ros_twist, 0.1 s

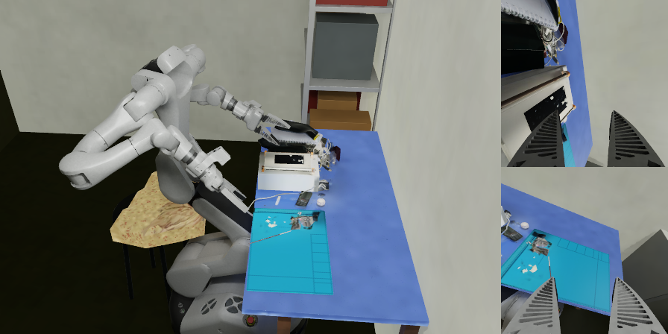R 374 -247 242, 73 10 -68, 41 -86 31, 102. L 360 271 228, 91 -1 -41, 41 -1 91, 90. Camera 842 -1464 1286, -28 78 -56, 94 34 0

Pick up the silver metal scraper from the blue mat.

right_twist: {linear: {x: 0.020, y: 0.108, z: -0.239}, angular: {x: 0.33, y: 0.34, z: 0.45}}
right_gripper: {position: 0.076}
left_twist: {linear: {x: -0.037, y: -0.025, z: -0.129}, angular: {x: -0.01, y: 0.45, z: -0.26}}
left_gripper: {position: 0.051}
